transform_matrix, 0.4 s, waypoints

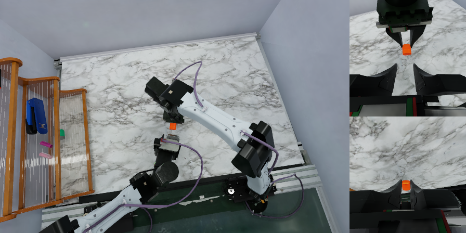R 314 -20 103, 12 -4 -99, -30 -95 0, 25. L 250 9 97, 89 -32 -33, -36 -93 -4, 47. Camera 149 -1 766, 27 -4 -96, -16 -99 0
right matrix: 0.947 -0.297 0.124 0.314 -0.294 -0.955 -0.041 -0.020 0.131 0.002 -0.991 0.103; gripper: 0.025
left matrix: 0.291 -0.357 0.888 0.250 -0.154 -0.933 -0.325 0.009 0.944 -0.042 -0.326 0.097; gripper: 0.047

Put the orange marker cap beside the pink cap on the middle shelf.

right matrix: 0.949 -0.294 0.118 0.314 -0.290 -0.956 -0.045 -0.020 0.126 0.009 -0.992 0.099; gripper: 0.000
left matrix: 0.268 -0.311 0.912 0.278 -0.098 -0.950 -0.295 -0.006 0.958 -0.010 -0.285 0.107
